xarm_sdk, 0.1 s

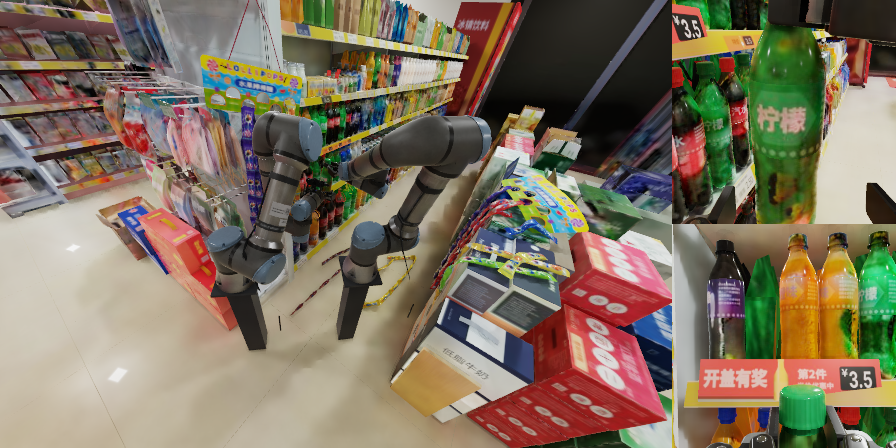R 448 -147 880, 68 72 10, 73 -69 0, 33. L 397 -126 763, 89 -41 -21, -42 -91 1, 88. Camera -576 3 1346, 75 -17 -63, -14 -99 9
right.set_servo_cartesian([448.4, -147.2, 879.7, -1.9, -84.2, -131.5])
right.set_gripper_position(321)
left.set_servo_cartesian([396.8, -126.3, 762.6, 178.4, -77.7, -23.2])
left.set_gripper_position(850)

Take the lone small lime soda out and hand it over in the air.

right.set_servo_cartesian([446.2, -148.9, 873.5, -2.8, -84.3, -130.6])
right.set_gripper_position(0)
left.set_servo_cartesian([396.9, -126.3, 762.5, 178.3, -77.7, -23.2])
